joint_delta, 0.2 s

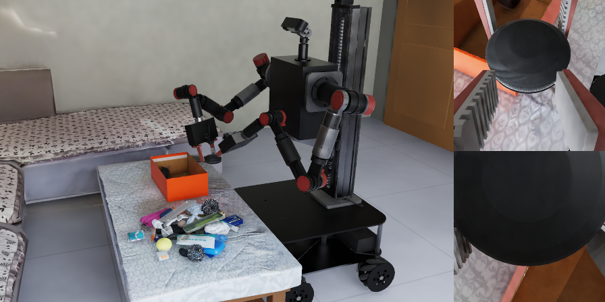R joints 153 -103 -102 -60 26 125 -86, 393 -82 171, -16 24 -96, 88 47 -3, 65. L joints -103 -96 154 -127 -4 88 -8, 353 -6 210, 35 -67 -65, -89 -47 0, 32. Camera 943 1677 869, -32 -88 -34, -94 34 0

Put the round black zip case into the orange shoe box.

R506506503516499491493493 L500500500500500500500498
